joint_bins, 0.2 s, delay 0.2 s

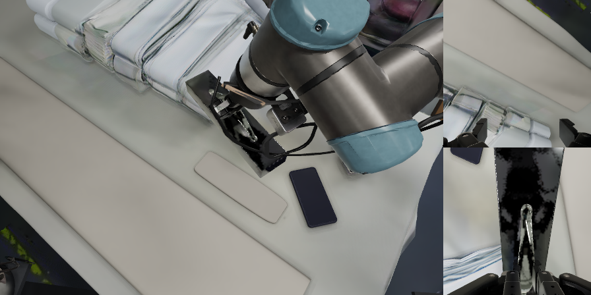R joints 131 -88 108 -137 -92 3, 361 -35 274, 36 28 -89, -62 78 0, 17. L joints 72 -126 112 -104 -81 -15, 381 582 430, 49 1 -87, -1 100 1, 88. Camera 20 -53 686, 51 7 -85, 7 -100 -4

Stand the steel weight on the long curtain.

136 150 103 129 127 129 1 128 128 128 128 128 128 255
